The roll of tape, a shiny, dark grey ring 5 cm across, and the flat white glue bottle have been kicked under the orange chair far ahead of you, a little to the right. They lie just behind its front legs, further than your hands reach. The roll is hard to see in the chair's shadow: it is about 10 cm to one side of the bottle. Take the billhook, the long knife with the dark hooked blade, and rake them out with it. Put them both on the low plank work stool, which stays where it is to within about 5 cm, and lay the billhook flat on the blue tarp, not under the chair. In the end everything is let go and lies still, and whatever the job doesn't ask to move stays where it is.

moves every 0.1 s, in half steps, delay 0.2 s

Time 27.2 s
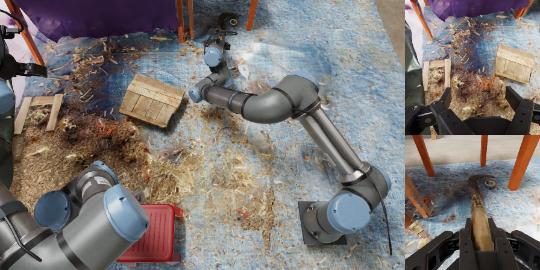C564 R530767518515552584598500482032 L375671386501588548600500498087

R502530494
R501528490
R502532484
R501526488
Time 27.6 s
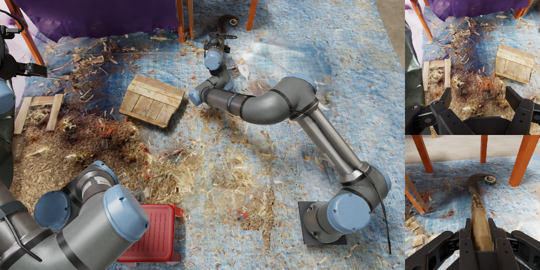C564 R530771518515552584598500482032 L375671386501588548600500498087

R504518480
R503512474
R504510466
R503500470
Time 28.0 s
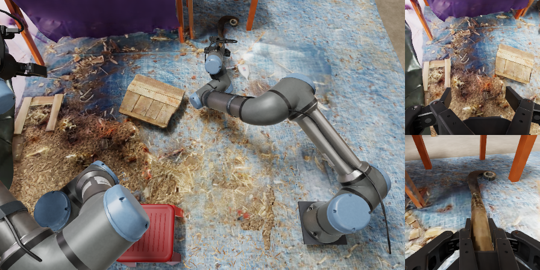C564 R531776515515552584598500482032 L375671386501588548600500498087

R503498468
R503496468
R501494467
R503494468
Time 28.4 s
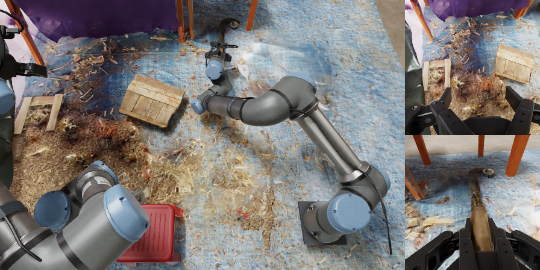C564 R532777509515552584598500482032 L375671386501588548600500498087

R504494466
R504494466
R501492475
R501492475
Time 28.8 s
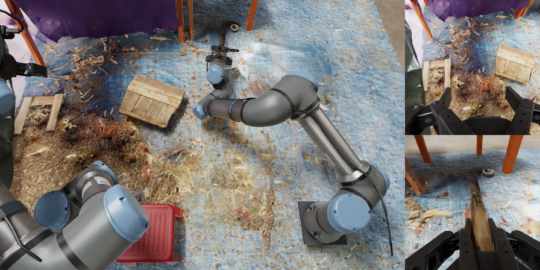C564 R533777503515552584598500482032 L375671386501588548600500498087

R503494474
R504494466
R503494468
R503494468
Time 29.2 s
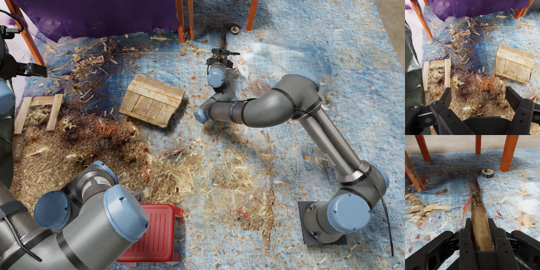C564 R533777498515552584598500482032 L375671386501588548600500498087

R503494468
R503494474
R501494473
R504494472
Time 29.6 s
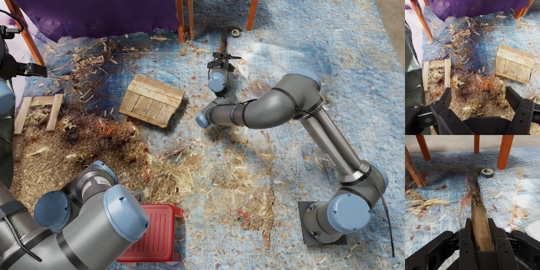C564 R534777493515552584598500482032 L375671386501588548600500498087

R504494466
R503494468
R503494468
R503494468
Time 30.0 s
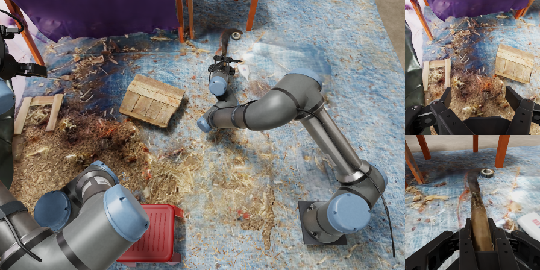C564 R535777487515552584598500482032 L375671386501588548600500498087

R503494474
R501494473
R502494471
R504494466
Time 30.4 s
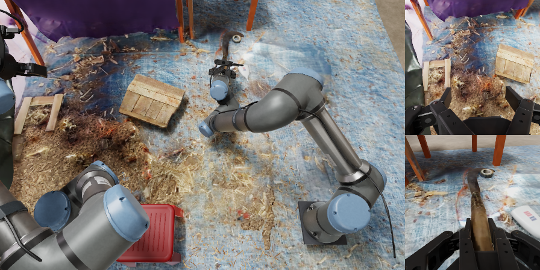C564 R536777482515552584598500482032 L375671386501588548600500498087

R503494468
R503496468
R504496466
R503496474
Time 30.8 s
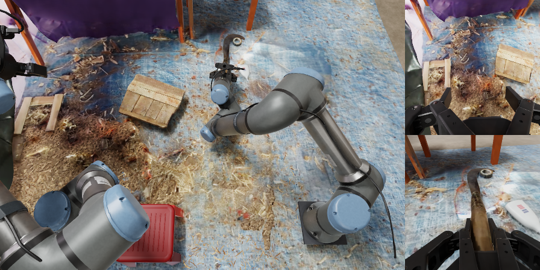C564 R537777476515552584598500482032 L375671386501588548600500498087

R503494474
R503494474
R504494466
R504496466
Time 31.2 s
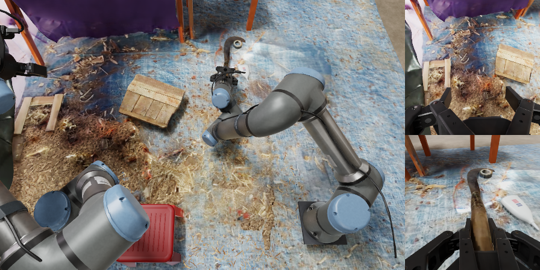C564 R538777471515552584598500482032 L375671386501588548600500498087

R504496466
R504496466
R503494476
R503494474
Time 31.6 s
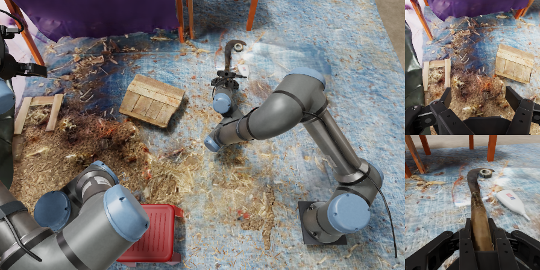C564 R539777465515552584598500482032 L375671386501588548600500498087

R503494474
R504496466
R503496470
R504496472
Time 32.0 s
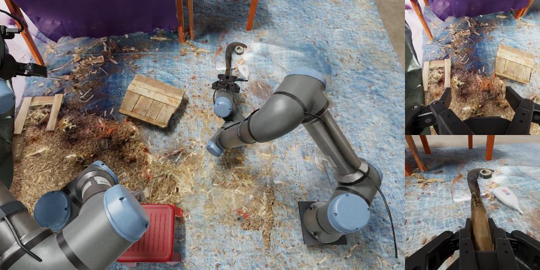C564 R539777461515552584598500482032 L375671386501588548600500498087

R503496476
R502496478
R502496480
R502494486
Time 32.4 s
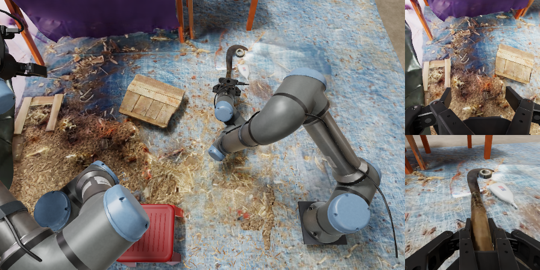C564 R540777457515552584598500482032 L375671386501588548600500498087

R501496488
R501496488
R502496486
R502496486
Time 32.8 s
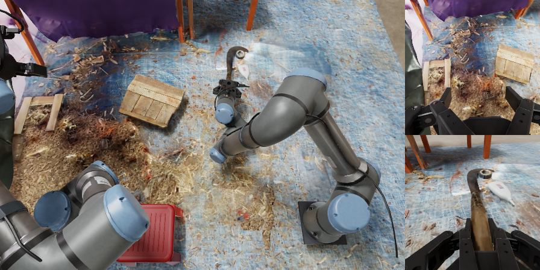C564 R540777454515552584598500482032 L375671386501588548600500498087

R501496488
R499496487
R501496490
R500496492
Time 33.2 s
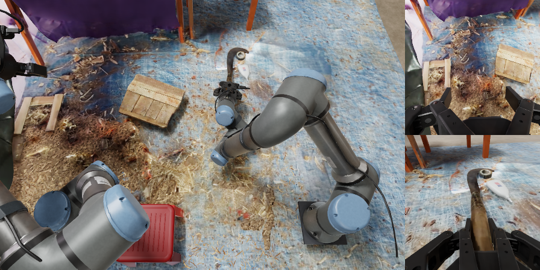C564 R541777452515552584598500482032 L375671386501588548600500498087

R500496492
R500496492
R500496492
R500496494
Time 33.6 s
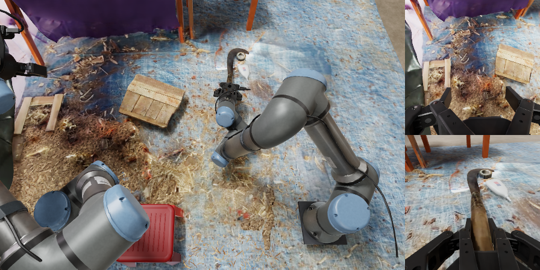C564 R541777450515552584598500482032 L375671386501588548600500498087

R500496494
R500496494
R500496494
R500496494
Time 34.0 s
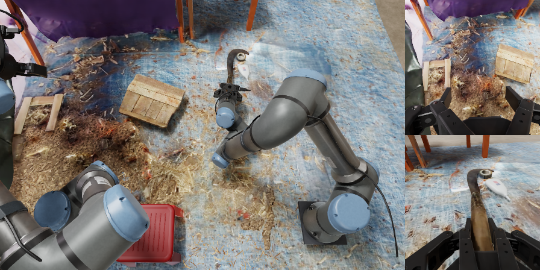C564 R541777449515552584598500482032 L375671386501588548600500498087

R500496492
R502498492
R500496494
R499496496
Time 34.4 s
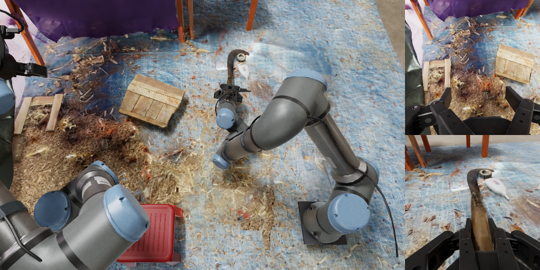C564 R541777448515552584598500482032 L375671386501588548600500498087

R499496496
R501496498
hold
hold
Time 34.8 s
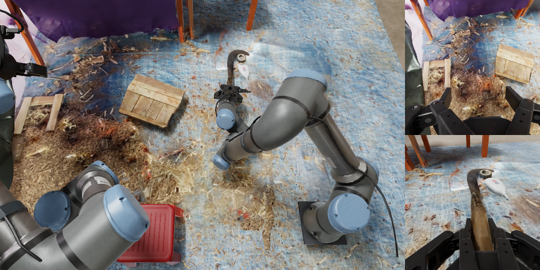C564 R541777448515552584598500482032 L375671386501588548600500498087

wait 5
R489502503
R479504508
R469506514
R471508515
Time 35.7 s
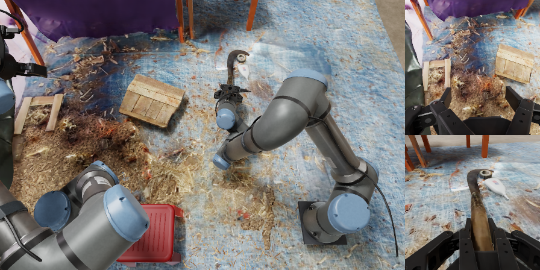C564 R540776448515552584598501483032 L375671386501588548600500498087

R471510513
R469510512
R469510512
R472508511
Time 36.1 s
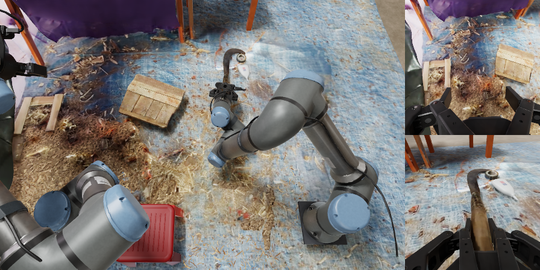C564 R535777451515552584598501483032 L375671386501588548600500498087

R473510507496500499490
R470512504
R465512505494500500490
R472508504
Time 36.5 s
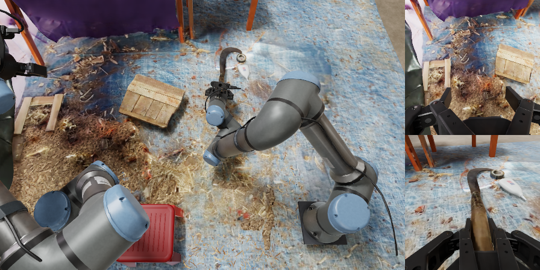C564 R529778452515553583598500482032 L375671386501588548600500498087

R472510502
R471510498496500501490
R466514496494500500490
R476512497494500500490
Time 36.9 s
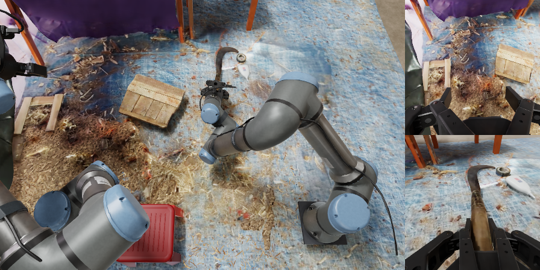C564 R524779453515555582598500482032 L375671386501588548600500498087

R473506499496500501490
R473510499496500501490
R465510498493500502490
R476510497
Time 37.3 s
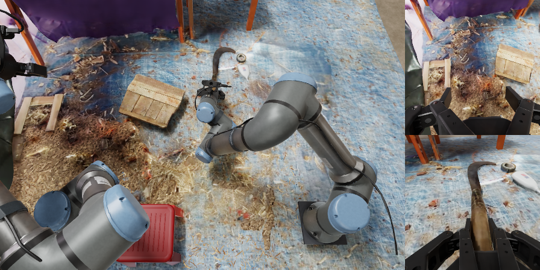C564 R519780453514558580598500482032 L375671386501588548600500498087

R476510497494500500490
R472510496
R465512498494500500490
R476512497
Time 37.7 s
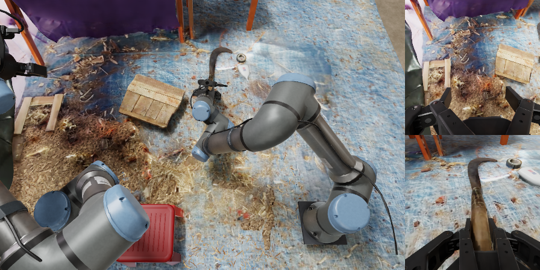C564 R515781452514561578598500482032 L375671386501588548600500498087

R488510499
R498510499
R500510500
R500508500
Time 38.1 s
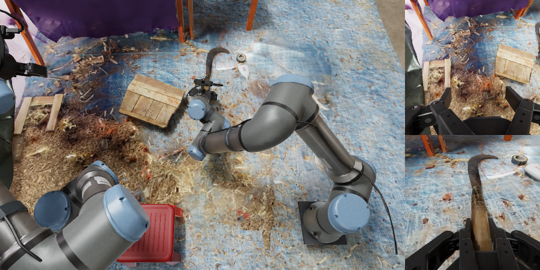C564 R512782452514562577598500482032 L375671386501588548600500498087

R500506500500500500529
R500506500500500500529
R500506500500500500529
R500506500498500499520
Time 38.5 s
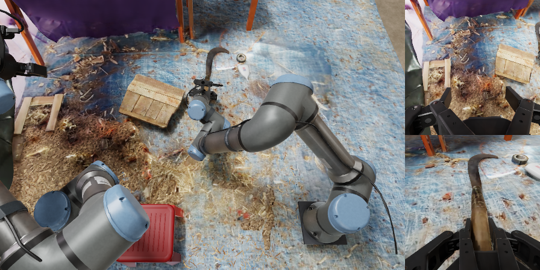C564 R512783452514562577598500482040 L375671386501588548600500498087

R507472504498500499509
R514440508
R535404523502500501510
R551398533502500501509
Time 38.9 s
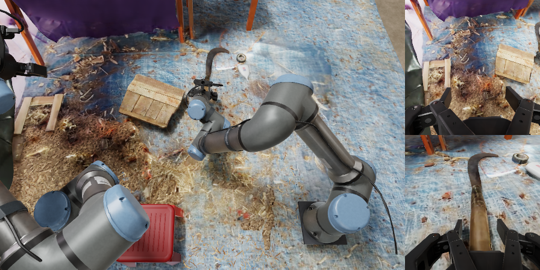C564 R512781452514563577598500482061 L375671386501588548600500498087

R568398545500500500519
R572404548500500500511
R566420544500500500517
R556432537500500500507
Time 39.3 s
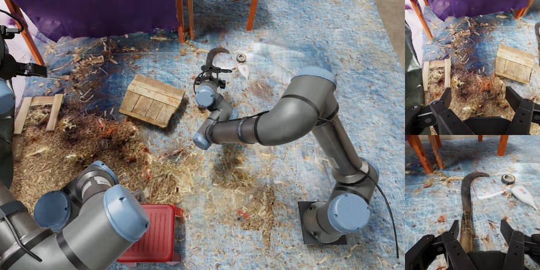C564 R523762460514562577598500482081 L375671386501588548600500498087

R532460520500500500506
R514480508
hold
hold
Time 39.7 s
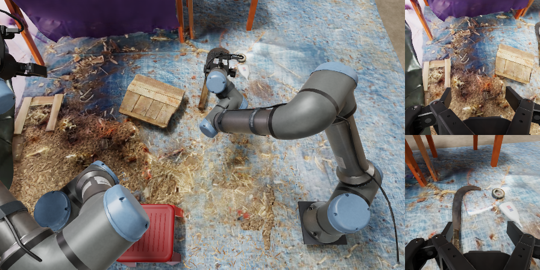C564 R530754464514562577598499482088 L375671386501588548600500498087

hold
R503504505496498499500
R513520520487494494500
R529542544472488490500
R549564562458484486500
R568576569448478485500
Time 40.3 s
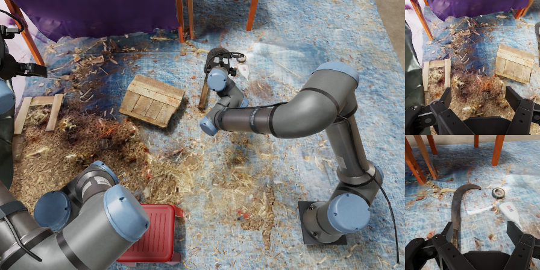C564 R532756467514567573599495486088 L375671386501588548600500498087

R583578565443474490500
R593570560441472496500
R598558549441472504500
R597544538448476508500
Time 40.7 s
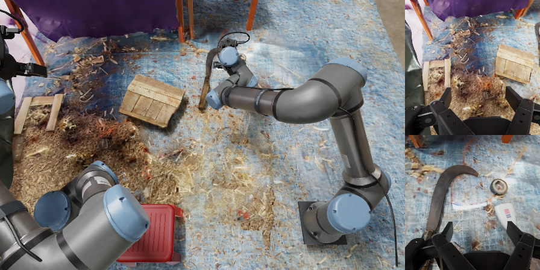C564 R543768478511585551599487502088 L375671386501588548600500498087

R587530525455478512500
R568518515467484513500
R543510508480490511500
R520506504492496506500
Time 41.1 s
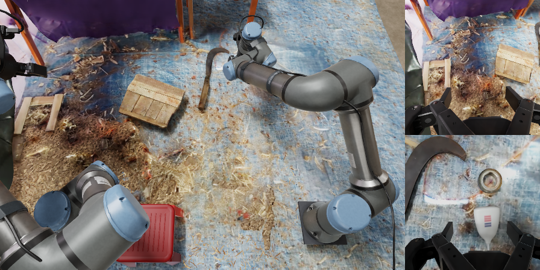C564 R561775485499598521598497521088 L375671386501588548600500498087

R506504502
hold
hold
hold
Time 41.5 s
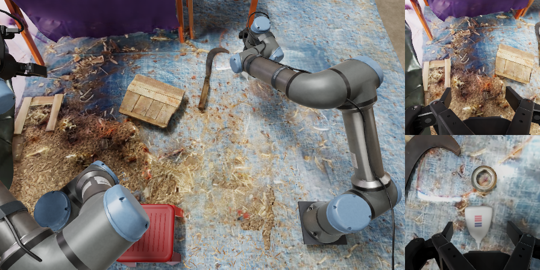C564 R563775485496598517597500523088 L375671386501588548600500498087

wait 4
R501512498
R501522498500502500500
R501532496
R501534496
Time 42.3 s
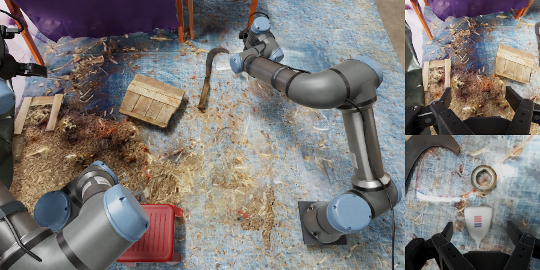C564 R564777485496598517597500523088 L375671386501588548600500498087

R501534496498502499494
R499534496498502499494
R499528498500502500495
R498520499
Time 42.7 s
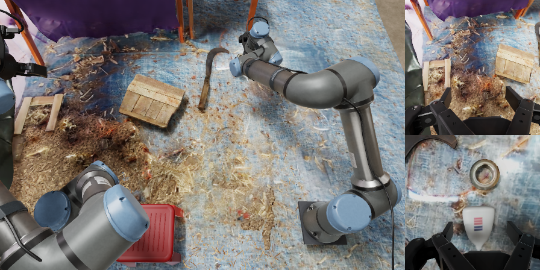C564 R564782485496599517598500522085 L375671386501588548600500498087

R499514498
R501512498
R501508498
R501506498
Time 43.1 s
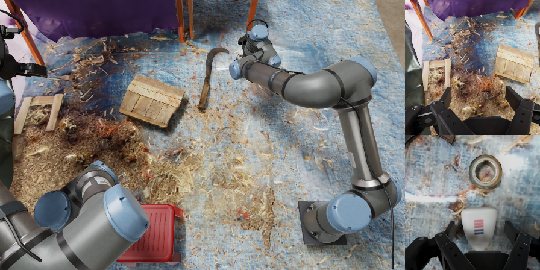C564 R564786485496598517598500521082 L375671386501588548600500498087

R499502498500500500460
R499504498501500498460
R500502500501500498460
R500502500500500500460
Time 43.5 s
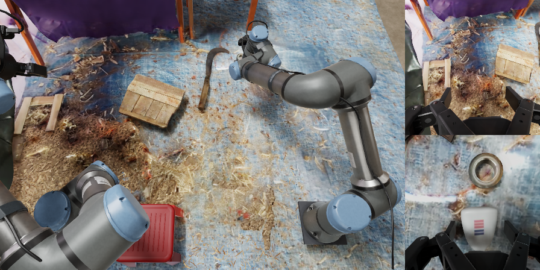C564 R564787485496598517598500521064 L375671386501588548600500498087

R501502498500500500460
R501502498500500500460
R501502498498500499460
hold
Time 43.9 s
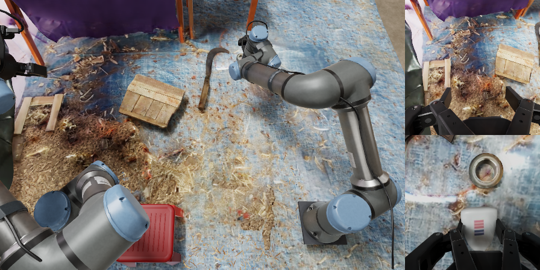C564 R564787485496598517598500521054 L375671386501588548600500498087

R490474493
R482446489
R457416477
R441402473
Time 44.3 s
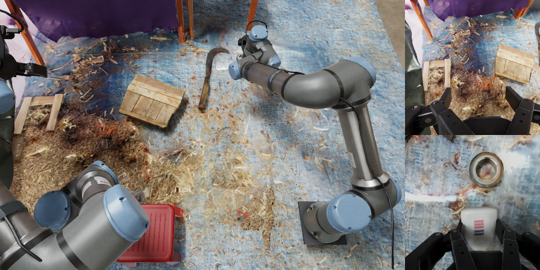C564 R563784483496599516598500521054 L375671386501588548600500498087

R427404464
R425406464
R432418468
R443430473
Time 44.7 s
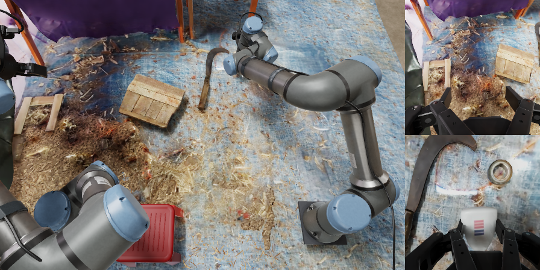C564 R551768477497599516598500521054 L375671386501588548600500498087

R470458487
R487476496
R499490502
R499492502
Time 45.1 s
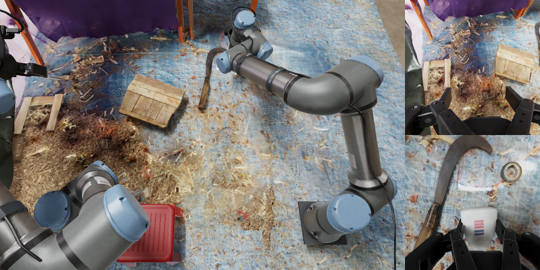C564 R544760474496599516598500521054 L375671386501588548600500498087

R499492502
R499494502
R499496502
hold
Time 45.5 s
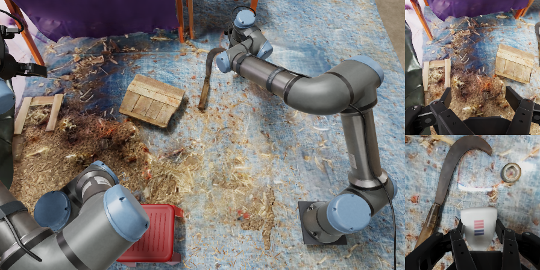C564 R544760474496599516598500521054 L375671386501588548600500498087

hold
hold
R468498495502494501490
R381498478500480500490
R262496444500460500490
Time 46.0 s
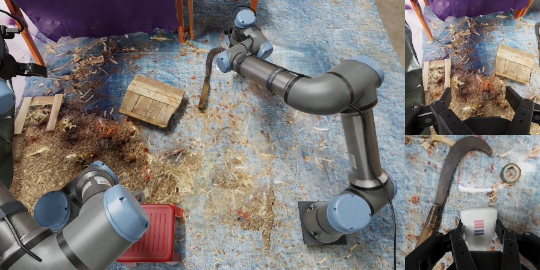C564 R544759474496599516598500522054 L375671386501588548600500498087

R164504395498444499490
R261508413500458500490
R244508377500454500490
R225508334501448498490
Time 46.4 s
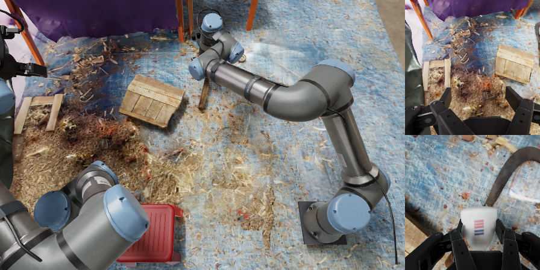C564 R503758463492598516590500544054 L375671386501588548600500498087

R253504352500454500490
R297512344499460498490
R332512352498464499490
R349510365499468498490
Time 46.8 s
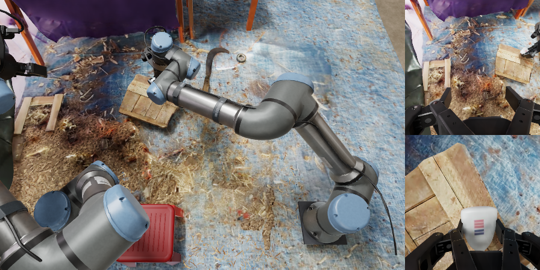C564 R460757439488598513574500567054 L375671386501588548600500498087

R425512422498482499490
R477510473
R481510478
R499510498
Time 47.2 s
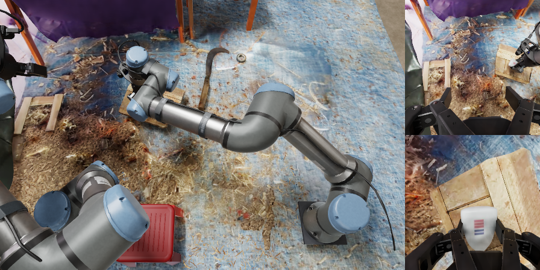C564 R437758419486598510562501579053 L375671386501588548600500498087

R501510498
R501510498
R501506498
R501504498
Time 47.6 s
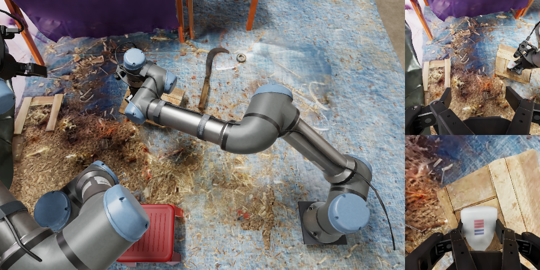C564 R437758419486598510562501579053 L375671386501588548600500498087

hold
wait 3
R500512500
R500524500
R500524500
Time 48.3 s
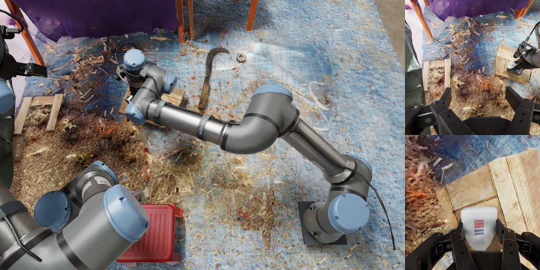C564 R437759418486599510562501579053 L375671386501588548600500498087

R500524500
R500526500
R500524500
R500516500
